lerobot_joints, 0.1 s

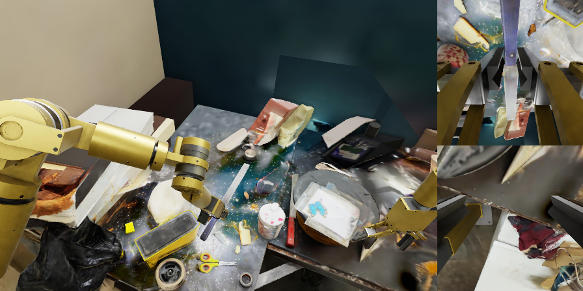R joints -55 33 89 -113 74 135 44, 366 -468 121, -1 1 -100, -1 -100 -1, 91. L joints -44 102 -147 84 -114 -57 -71, 458 45 150, 43 -14 -89, 46 88 8, 17. Camera -28 28 879, 75 2 -66, 3 -100 0
{"right_j1.pos": -54.7, "right_j2.pos": 33.1, "right_j3.pos": 88.6, "right_j4.pos": -113.4, "right_j5.pos": 74.4, "right_j6.pos": 134.7, "right_j7.pos": 44.1, "right_grip.pos": 100, "left_j1.pos": -43.8, "left_j2.pos": 102.2, "left_j3.pos": -146.7, "left_j4.pos": 84.4, "left_j5.pos": -114.2, "left_j6.pos": -56.8, "left_j7.pos": -70.9, "left_grip.pos": 18}

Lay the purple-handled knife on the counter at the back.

{"right_j1.pos": -54.7, "right_j2.pos": 33.1, "right_j3.pos": 88.6, "right_j4.pos": -113.4, "right_j5.pos": 74.4, "right_j6.pos": 134.7, "right_j7.pos": 44.1, "right_grip.pos": 100, "left_j1.pos": -42.3, "left_j2.pos": 101.3, "left_j3.pos": -146.4, "left_j4.pos": 82.0, "left_j5.pos": -113.7, "left_j6.pos": -57.4, "left_j7.pos": -69.0, "left_grip.pos": 3}
